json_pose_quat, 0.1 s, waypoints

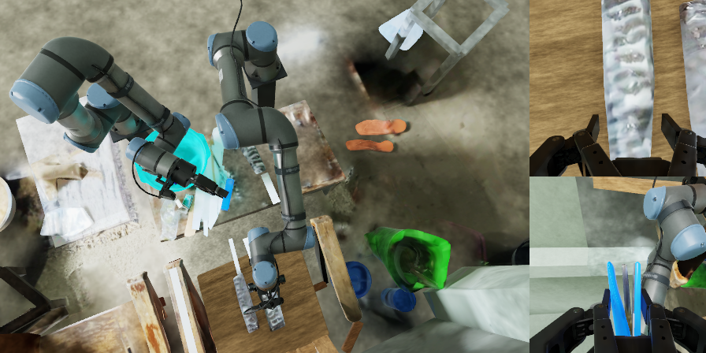R 530 -43 322, 76 64 -9, -7 -6 -100, 36. L 839 -33 -83, 16 -4 -99, -15 -99 1, 73. Camera 785 -20 1427, -23 10 -97, 39 92 0
{"right": {"position": [0.530, -0.043, 0.322], "rotation": [0.611, -0.669, 0.312, -0.286], "gripper": 0.036}, "left": {"position": [0.839, -0.033, -0.083], "rotation": [0.011, 0.994, -0.076, 0.083], "gripper": 0.073}}

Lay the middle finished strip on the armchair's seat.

{"right": {"rotation": [0.609, -0.670, 0.316, -0.285]}, "left": {"position": [0.839, -0.034, -0.085], "rotation": [0.013, 0.994, -0.073, 0.083]}}
